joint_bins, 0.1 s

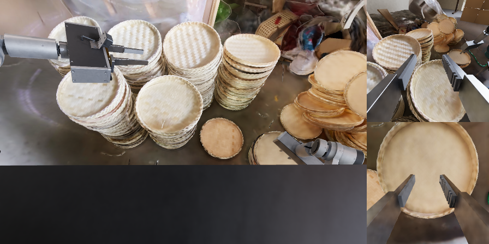R joints 89 -96 -67 -105 -13 84 26, 366 -455 207, 22 -25 -94, -77 -64 -1, 38. L joints -121 -59 128 -127 -61 59 7, 531 117 605, 33 -85 -42, -93 -36 0, 38. Torso joints 123. Base. Camera 145 0 961, 45 0 -89, 0 -100 0

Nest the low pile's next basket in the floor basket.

125 136 135 127 140 130 120 106 128 128 128 128 128 128 128 105 128 128 128 128
